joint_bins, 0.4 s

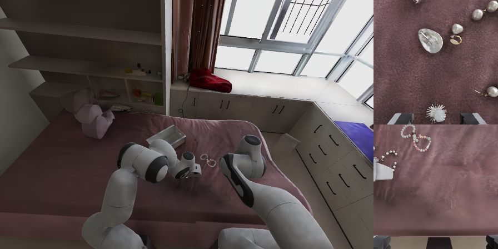R joints 0 -39 -1 -158 1 121 45, 337 -280 356, 4 2 -100, -1 -100 -2, 78. L joints -23 35 -9 -127 16 162 1, 442 -19 42, 1 -1 -100, -3 -100 1, 40. Camera -111 -7 1148, 71 1 -71, 4 -100 3

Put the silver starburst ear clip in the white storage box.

128 128 128 128 128 128 128 254 129 131 128 128 128 129 129 136
